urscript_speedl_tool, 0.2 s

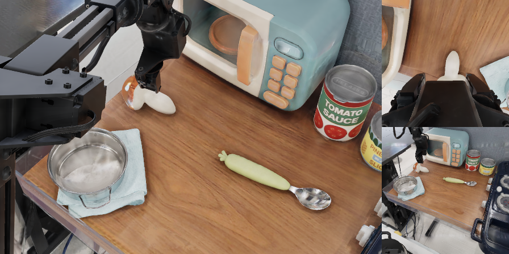R -40 515 497, 6 99 16, -37 17 -91, 55. Camera 603, 0 79 61, 100 0 0

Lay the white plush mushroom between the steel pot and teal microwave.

halt
